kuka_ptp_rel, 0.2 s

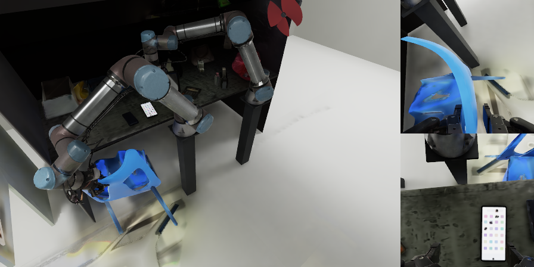R joints 146 -61 73 -102 -90 61, 278 341 200, 0 0 -100, 8 100 0, 88. L joints 188 -53 82 -87 -101 30, -154 827 47, 27 -49 -83, -89 20 -41, 32. Camera -885 761 917, 61 -40 -69, -55 -84 0

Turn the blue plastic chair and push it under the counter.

L: PTP_REL {A1 -0.51, A2 0.01, A3 -0.02, A4 -0.05, A5 -0.05, A6 -0.16}
L: GRIP(20.8)
